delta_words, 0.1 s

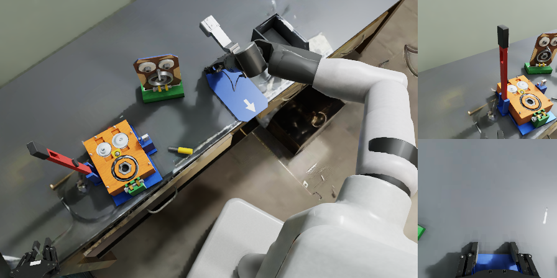R 18 951 580, -35 83 43, 79 1 62, 49. L -355 734 6, -16 50 85, 98 0 19, 18. Camera 965, 0 95 32, 100 0 0

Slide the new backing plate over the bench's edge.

R right 13 down 6 near 15 tipnear 1 tipright 1 open 1 L right 0 close 1
